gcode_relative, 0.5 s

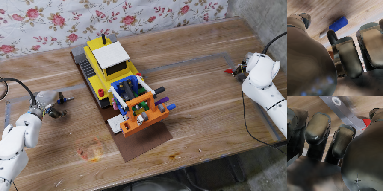R 599 -500 70, 42 22 -88, -45 89 1, 33, tips 50 -132 244, 52 -176 243, 48 -134 149, 70 -130 139, 78 -143 115. L 663 258 33, 22 -24 -95, 97 11 20, 33, tips -27 136 239, -27 176 239, -7 147 143, 14 148 139, 24 161 123. Camera 64 92 893, 54 -16 -83, -29 -96 0

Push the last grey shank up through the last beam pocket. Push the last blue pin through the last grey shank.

T1 G91 G1 X1.8 Y-19.7 Z-21.5 A-2.4 B4.9 C-0.2 S35.3
T2 G91 G1 X33.7 Y17.1 Z-9.0 A-0.1 B0.4 C-1.4 S35.4
